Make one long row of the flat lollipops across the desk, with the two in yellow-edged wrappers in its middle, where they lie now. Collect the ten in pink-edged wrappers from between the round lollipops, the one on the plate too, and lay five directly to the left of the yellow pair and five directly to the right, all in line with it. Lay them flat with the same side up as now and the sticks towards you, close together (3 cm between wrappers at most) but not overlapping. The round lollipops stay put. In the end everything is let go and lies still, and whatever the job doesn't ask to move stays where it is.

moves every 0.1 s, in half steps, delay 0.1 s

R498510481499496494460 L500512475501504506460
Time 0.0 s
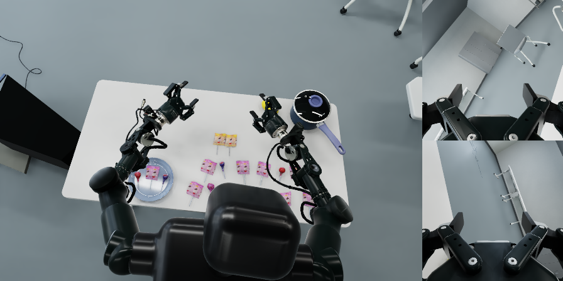C568 R549759398452519586530412536089e603740282 L489752405566501575459416537088e426730298

R496522464499492485460 L499522451503510515460
R494540437497482469463 L495542417503518531464
R492550420496474458482 L490554395504524542483
R495550417495470450493 L488558384506532553494
R498548421496470446500 L489558382507534559500
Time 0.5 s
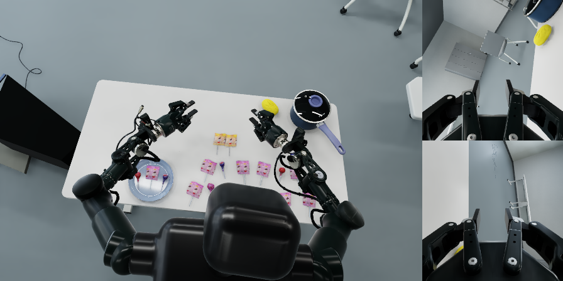C568 R546768382445537575495409541041e610737278 L490762383576520561494408538041e414726292

R497542427496468446500 L489552389506536561500
R496536431496468448500 L490550393506538561500
R495532433498468448500 L490544401508538561500
R493532435498468446500 L492542402508538561500
R492534437498466446500 L494540402509538560500
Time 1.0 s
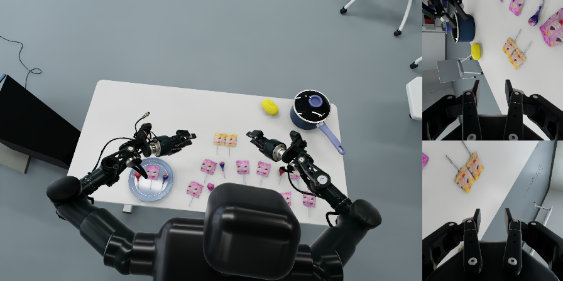C568 R545779365451564559446424537041e617729278 L489775357572557539551418526041e404714288

R492532439498466448500e497450538 L494540402509538560500
R492538439496466448500e489448547 L495542400509538560500
R493536441498466446500 L499544399509540560500
R487542440498466446500 L502552396507540559500
R488548438498464446500e415388593 L507560391507540557500e595438604
